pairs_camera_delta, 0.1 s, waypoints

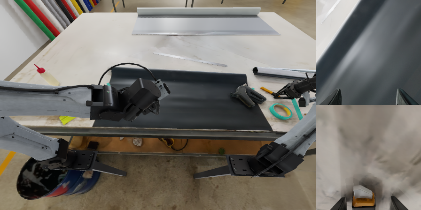R 722 -59 688, -23 32 92, -76 53 -38, 39. L -29 -47 490, 30 -35 89, 56 82 14, 50. Camera 557, -1 -56 -83

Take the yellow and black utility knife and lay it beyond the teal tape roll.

R: position x=-3 y=-27 z=-47 rotation rx=+0.5 ry=+0.4 rz=-0.2 grip=+1 | L: rotation rx=-0.3 ry=+0.5 rz=-0.1
